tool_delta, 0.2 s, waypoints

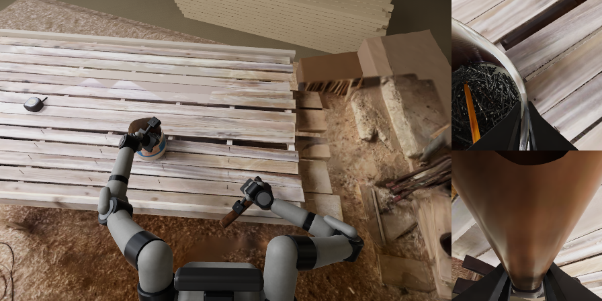R 161 1112 481, 27 94 21, -68 4 73, 27. L -295 1055 718, 37 81 46, 78 0 -62, 6. Camera 1303, 2 84 54, 100 -2 0

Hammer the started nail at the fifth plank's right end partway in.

R504498511500501500473 L500500500500500500494
